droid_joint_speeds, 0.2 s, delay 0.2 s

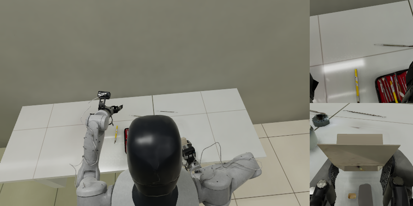R joints -38 -33 -33 -103 3 39 -79, 349 -214 52, 97 26 4, 26 -97 0, 57. L joints 54 -69 -82 -113 65 8 -79, 556 231 280, 81 -14 -57, -18 -98 -1, 120. Camera -101 -14 1234, 56 -2 -83, -9 -100 -3

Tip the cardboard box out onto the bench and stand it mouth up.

[0.48, 0.32, -0.19, -0.60, -0.07, 0.23, 0.82, 0.55, 0.00, 0.00, 0.00, 0.00, 0.00, 0.00, 0.00, 0.00]
